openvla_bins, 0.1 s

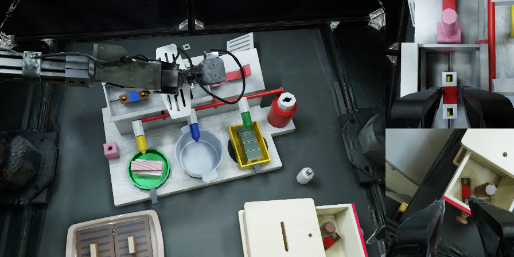R 354 228 610, -51 58 64, -56 -78 26, 28. L -24 -102 765, 24 -6 97, 22 98 0, 20. Camera 805, -2 -42 -91

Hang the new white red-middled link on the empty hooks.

128 128 128 128 128 128 112 128 129 129 129 130 128 0
